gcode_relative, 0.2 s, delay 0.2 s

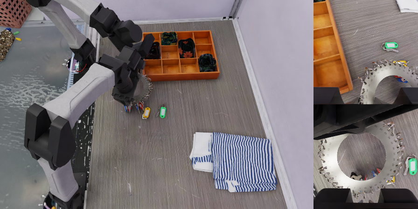R 199 20 99, 9 22 -97, 93 -38 0, 11. L 241 162 98, 49 -29 -82, -35 -93 12, 27. Camera 291 -361 832, 3 45 -89, 100 -7 0

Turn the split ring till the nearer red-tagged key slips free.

T1 G91 G1 X0.6 Y0.8 Z-1.2 A0.0 B0.0 C0.0 S12.0
T2 G91 G1 X0.0 Y0.0 Z0.0 A0.0 B0.0 C0.0 S0.0
